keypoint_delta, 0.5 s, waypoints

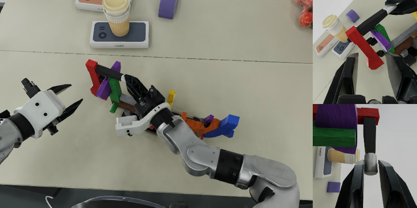R -62 507 287, -64 0 77, -2 -100 -1, 14. L -170 484 241, 57 38 73, 57 45 -69, 32. Camera 683, 0 91 41, 100 0 0

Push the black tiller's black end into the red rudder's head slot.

R506499525504496503504505503 L500500500502502497497498503
